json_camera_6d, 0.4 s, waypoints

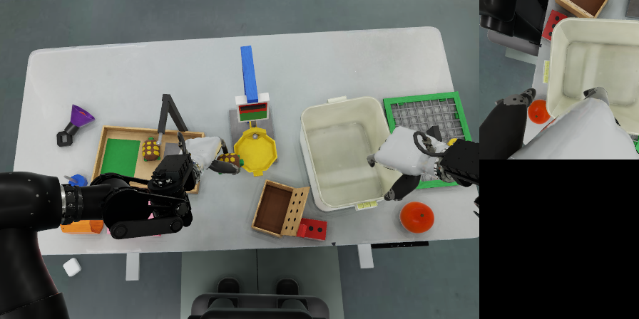R 293 39 743, -4 46 89, -26 -86 44, 60, tips 41 84 228, 50 164 224, 11 109 168, -6 123 161, -22 138 155. L -24 12 853, 55 23 80, -48 -69 54, 44, tips -41 91 230, -51 154 229, -16 105 170, 1 120 164, 17 134 159. Camera 869, -5 -29 -96
{"right": {"position": [0.293, 0.039, 0.743], "rotation": [-0.964, 0.217, -0.155, -0.264, -0.861, 0.436], "gripper": 0.060, "thumb": [0.041, 0.084, 0.228], "index": [0.050, 0.164, 0.224], "middle": [0.011, 0.109, 0.168], "ring": [-0.006, 0.123, 0.161], "little": [-0.022, 0.138, 0.155]}, "left": {"position": [-0.024, 0.012, 0.853], "rotation": [-0.680, 0.683, 0.267, -0.484, -0.692, 0.536], "gripper": 0.044, "thumb": [-0.041, 0.091, 0.230], "index": [-0.051, 0.154, 0.229], "middle": [-0.016, 0.105, 0.170], "ring": [0.001, 0.120, 0.164], "little": [0.017, 0.134, 0.159]}}

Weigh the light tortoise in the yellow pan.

{"right": {"position": [0.293, 0.039, 0.743], "rotation": [-0.964, 0.216, -0.155, -0.263, -0.861, 0.436], "gripper": 0.060, "thumb": [0.041, 0.083, 0.228], "index": [0.050, 0.164, 0.224], "middle": [0.011, 0.109, 0.168], "ring": [-0.006, 0.123, 0.161], "little": [-0.022, 0.138, 0.155]}, "left": {"position": [0.003, -0.010, 0.857], "rotation": [-0.663, 0.687, 0.297, -0.493, -0.699, 0.518], "gripper": 0.031, "thumb": [-0.042, 0.091, 0.230], "index": [-0.051, 0.154, 0.229], "middle": [-0.016, 0.105, 0.170], "ring": [0.001, 0.120, 0.164], "little": [0.017, 0.134, 0.159]}}
